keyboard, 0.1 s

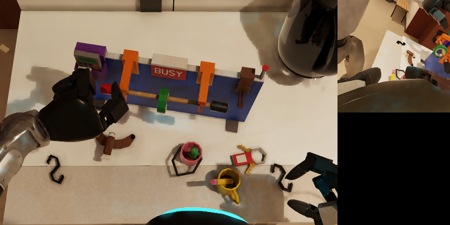R 217 684 163, -95 32 3, -12 -44 89, 33, tips -30 63 127, -28 104 123, -56 44 54. L -102 644 330, 23 34 91, 97 -12 -20, 46, tips 8 58 132, 6 112 136, 43 41 59. Camera 871, 2 92 40, 100 -2 0

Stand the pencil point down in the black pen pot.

R> x4 L> d20 f12 s10 k3 e1 l1 x14 thumb 0 2 0 index 0 -2 0
